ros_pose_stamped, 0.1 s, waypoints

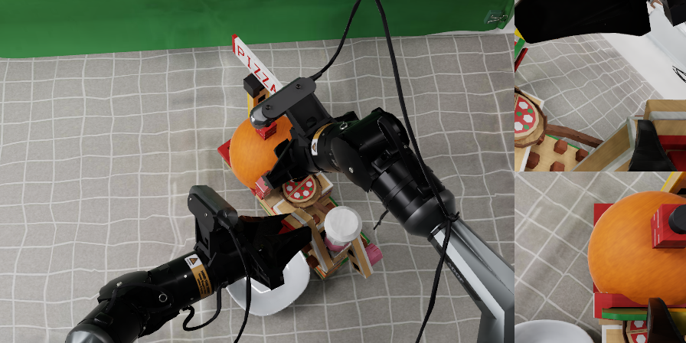R 432 -30 176, 40 28 -87, 57 -82 0, 25. L 317 -21 184, 41 -89 -21, -68 -45 58, 31. Camera 94 41 929, 38 -3 -92, -7 -100 0
right_pose: {position: {x: 0.4323, y: -0.0297, z: 0.1756}, orientation: {x: -0.924, y: -0.287, z: -0.239, w: 0.076}}
right_gripper: {position: 0.0254}
left_pose: {position: {x: 0.3169, y: -0.0210, z: 0.1844}, orientation: {x: 0.754, y: -0.192, z: 0.396, w: 0.488}}
left_gripper: {position: 0.0310}

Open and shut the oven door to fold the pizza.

right_pose: {position: {x: 0.4322, y: -0.0306, z: 0.1787}, orientation: {x: -0.924, y: -0.280, z: -0.247, w: 0.075}}
right_gripper: {position: 0.0120}
left_pose: {position: {x: 0.3039, y: -0.0308, z: 0.1923}, orientation: {x: 0.741, y: -0.270, z: 0.466, w: 0.402}}
left_gripper: {position: 0.0178}
